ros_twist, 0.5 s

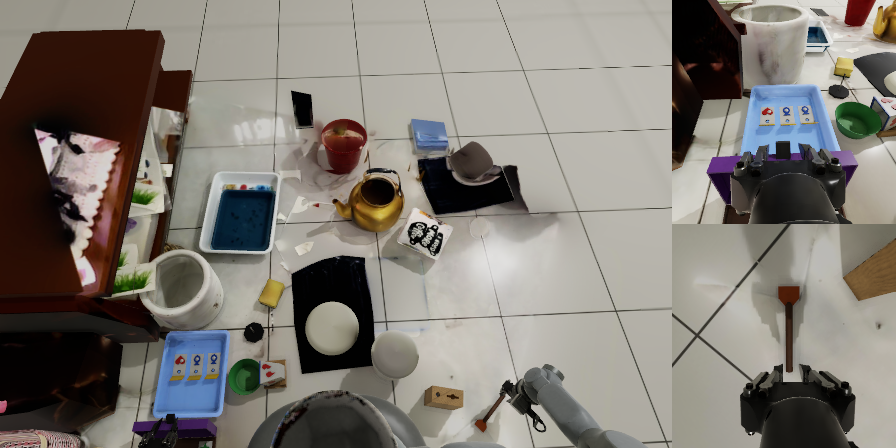R 194 -576 45, 0 0 -100, 73 68 0, 24. L 158 513 145, 72 -1 -69, -1 -100 0, 46. Camera 66 -1 1542, 48 -2 -88, -4 -100 0

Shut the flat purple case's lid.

right_twist: {linear: {x: 0.000, y: 0.000, z: 0.000}, angular: {x: 0.00, y: 0.00, z: 0.00}}
right_gripper: {position: 0.024}
left_twist: {linear: {x: 0.016, y: 0.000, z: -0.015}, angular: {x: 0.01, y: 0.00, z: 0.00}}
left_gripper: {position: 0.041}
